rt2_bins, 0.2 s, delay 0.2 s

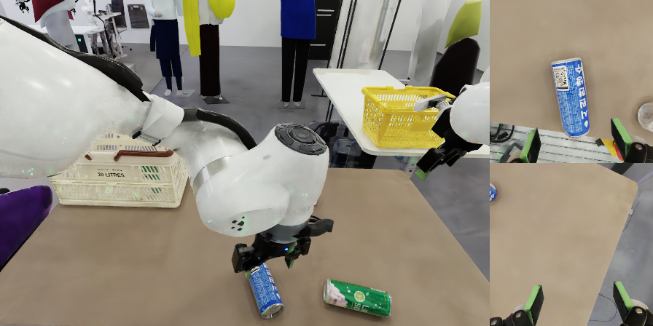R 465 -456 217, 30 -4 -95, 40 -90 17, 88. L 245 -36 108, 13 4 -99, 30 -95 0, 87. Camera -89 15 612, 82 0 -58, 2 -100 2

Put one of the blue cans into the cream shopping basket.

0 128 128 128 128 128 128 0 130 129 123 128 128 128 0
